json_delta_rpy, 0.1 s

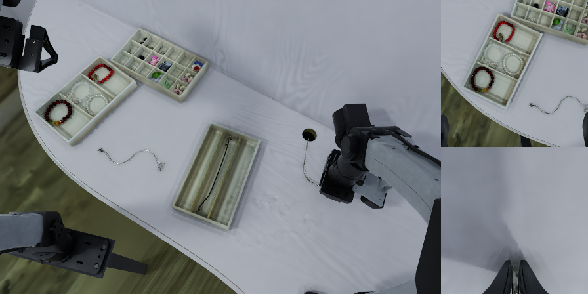R 265 -236 13, 0 1 -100, -99 16 0, 8. L 275 362 302, 46 2 -89, 3 -100 -1, 98. Camera -5 -43 736, 39 9 -92, 23 -97 0

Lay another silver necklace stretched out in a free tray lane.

{"right": {"position": {"x": 0.5, "y": 0.4, "z": 5.6}, "rotation": {"roll": -0.4, "pitch": 0.4, "yaw": 0.0}, "grip": 0.00}}
